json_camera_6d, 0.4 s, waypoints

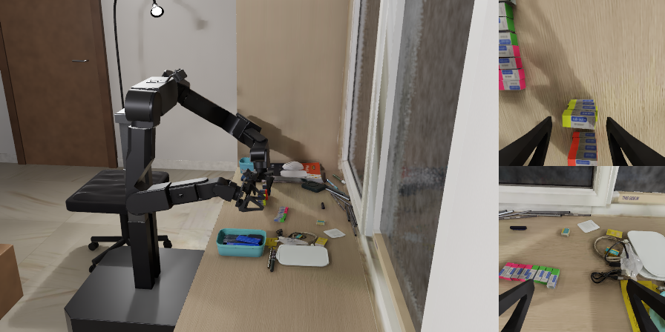R 45 138 1688, 94 35 2, -9 31 -95, 99. L 52 114 1897, 6 99 14, -96 1 29, 57. Camera 813, 0 -94 -34
{"right": {"position": [0.045, 0.138, 1.688], "rotation": [0.340, -0.883, -0.322, -0.092, 0.310, -0.946], "gripper": 0.099}, "left": {"position": [0.052, 0.114, 1.897], "rotation": [-0.287, 0.150, -0.946, -0.956, 0.014, 0.292], "gripper": 0.057}}

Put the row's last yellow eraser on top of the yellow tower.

{"right": {"position": [0.045, 0.138, 1.688], "rotation": [0.340, -0.883, -0.323, -0.092, 0.310, -0.946], "gripper": 0.099}, "left": {"position": [0.052, 0.097, 1.893], "rotation": [-0.280, 0.155, -0.947, -0.958, 0.009, 0.285], "gripper": 0.058}}
